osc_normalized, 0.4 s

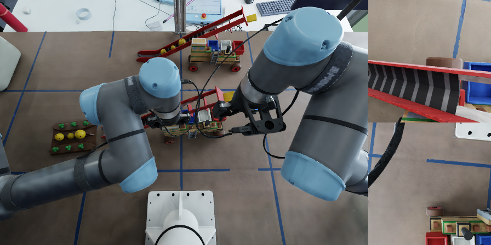R 355 -171 241, 0 0 -100, -10 100 0, 84. L 358 35 142, -1 1 -100, 10 -99 -1, 64. Camera 184 -5 699, 32 -2 -95, -3 -100 1

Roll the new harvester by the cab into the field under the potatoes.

[0.000, 0.000, 0.000, 0.000, 0.000, 0.000, -0.91, -0.011, 0.083, 0.002, 0.000, 0.000, 0.000, 0.47]
